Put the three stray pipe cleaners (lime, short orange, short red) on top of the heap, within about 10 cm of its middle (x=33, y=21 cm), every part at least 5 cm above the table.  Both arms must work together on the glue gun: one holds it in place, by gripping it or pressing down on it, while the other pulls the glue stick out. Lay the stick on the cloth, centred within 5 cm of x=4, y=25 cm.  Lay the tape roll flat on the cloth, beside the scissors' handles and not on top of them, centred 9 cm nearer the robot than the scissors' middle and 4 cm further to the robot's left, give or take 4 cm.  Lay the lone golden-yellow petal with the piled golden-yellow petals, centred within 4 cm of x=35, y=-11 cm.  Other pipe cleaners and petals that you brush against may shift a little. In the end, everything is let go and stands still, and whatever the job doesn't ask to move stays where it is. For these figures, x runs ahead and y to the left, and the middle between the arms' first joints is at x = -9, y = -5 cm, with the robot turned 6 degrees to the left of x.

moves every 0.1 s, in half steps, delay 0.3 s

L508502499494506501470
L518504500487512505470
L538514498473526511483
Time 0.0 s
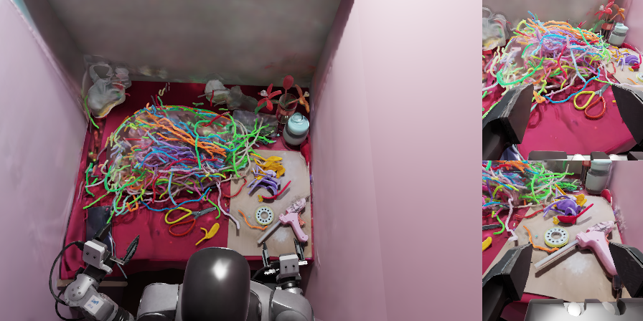C570 R532755279486534593599500515080e542719194 L429733283539526588592494461080e442740218

L557520498462538514500e438446482
L574536499452548515500e424434494
L592544503451556511500
L598562510457554508500
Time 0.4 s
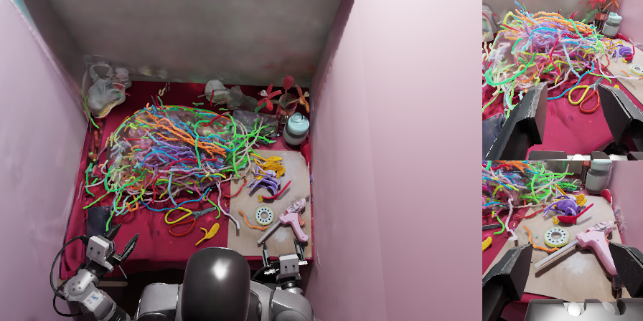C570 R532755279486534593599500515080e542719194 L433734283546537581588494453051e438737218

L597578512463548504500
L598592502486536503500
L597598492504524504500
L595588479524514504500
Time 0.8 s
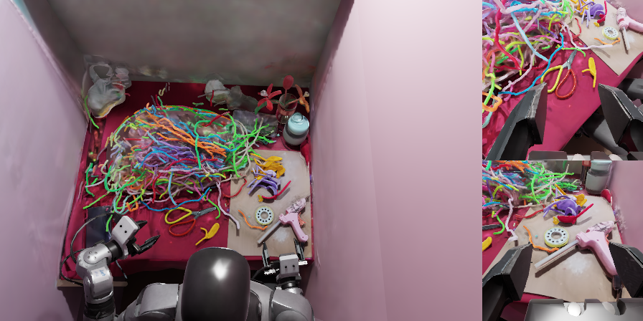C570 R532755279486534593599500515080e542719194 L448742285564560549569485429051e426728221

L591576473536510506500
L569552477534506505500
L552530487530506503500e528496461
L527512495518504502500e510494483
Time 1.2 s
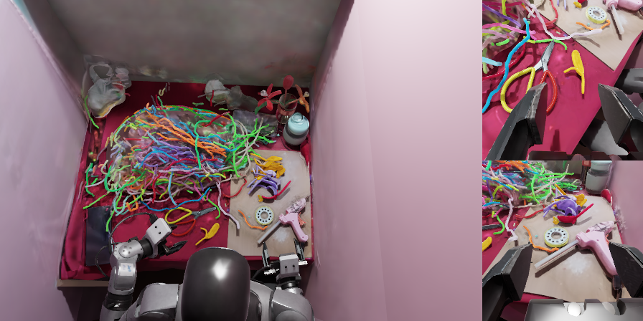C570 R532755279486534593599500515080e542719194 L464759283568560542560487421051e430732220

L515504495508504501500
L506498499
L504498498
L504496500
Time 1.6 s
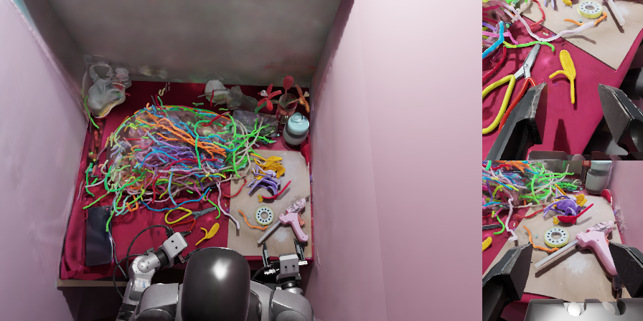C570 R532755279486534593599500515080e542719194 L472766280568555548558499419051e436732212

L504496500
L504496500
hold
hold
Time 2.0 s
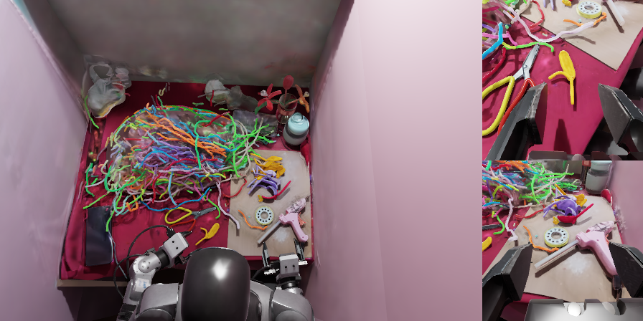C570 R532755279486534593599500515080e542719194 L472766280568555548558499418051e436732212

hold
hold
L506514503500498500474
L510526505500498500474
